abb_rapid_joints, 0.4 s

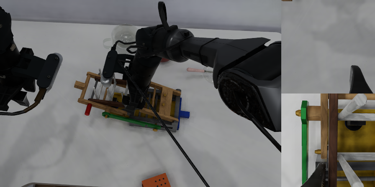R joints 35 146 -107 13 46 -56, 390 26 89, 3 23 -97, 99 -10 1, 84. L joints -10 104 -59 6 48 79, 309 255 188, 0 5 -100, -100 9 0, 29. Camera 8 -16 694, 54 3 -84, 5 -100 0
T_ROB_R: MoveAbsJ [34.7,145.7,-106.9,13.1,46.3,-56.0], vmax, fine, tool0;
T_ROB_R: g_MoveTo 84.5;
T_ROB_L: MoveAbsJ [-10.4,104.4,-58.7,5.8,47.9,79.1], vmax, fine, tool0;
T_ROB_L: g_MoveTo 29.0;

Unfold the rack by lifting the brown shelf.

T_ROB_R: MoveAbsJ [34.7,145.7,-106.9,13.2,46.3,-56.0], vmax, fine, tool0;
T_ROB_R: g_MoveTo 38.9;
T_ROB_L: g_MoveTo 29.9;
